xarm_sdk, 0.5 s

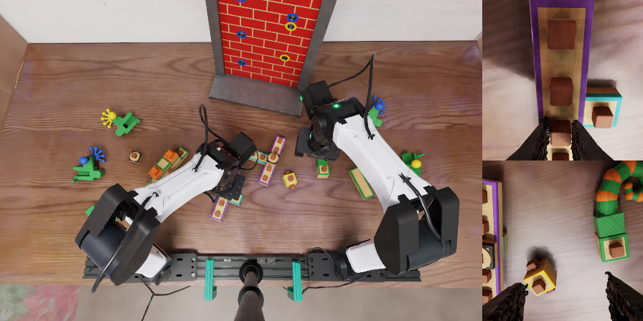R 291 -162 120, 7 0 -100, -20 -98 -1, 53. L 205 72 49, 0 -1 -100, -34 -94 1, 13. Camera 0 21 873, 34 1 -94, 0 -100 -1
right.set_servo_cartesian([290.6, -161.7, 120.0, -179.3, -4.2, -11.8])
right.set_gripper_position(485)
left.set_servo_cartesian([205.3, 72.2, 49.4, 179.3, -0.3, -19.7])
left.set_gripper_position(117)

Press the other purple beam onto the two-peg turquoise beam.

right.set_servo_cartesian([288.5, -167.6, 120.0, -179.4, -3.8, -4.6])
right.set_gripper_position(490)
left.set_servo_cartesian([203.6, 73.8, 48.9, 179.4, -0.4, -19.7])
left.set_gripper_position(320)
